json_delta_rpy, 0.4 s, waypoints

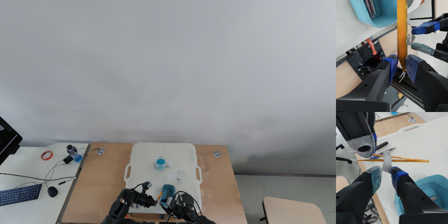R 206 25 163, 44 83 -34, 89 -46 0, 11. L 198 62 167, 1 -70 -71, -34 -67 65, 11. Camera -88 14 1238, 70 -1 -72, 1 -100 3

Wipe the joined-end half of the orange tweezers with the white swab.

{"right": {"position": {"x": 32.1, "y": -15.0, "z": -1.1}, "rotation": {"roll": 0.0, "pitch": 0.0, "yaw": -0.2}, "grip": 0.00}, "left": {"position": {"x": -0.2, "y": -1.5, "z": 1.8}, "rotation": {"roll": -0.5, "pitch": -0.3, "yaw": 0.2}, "grip": 0.00}}
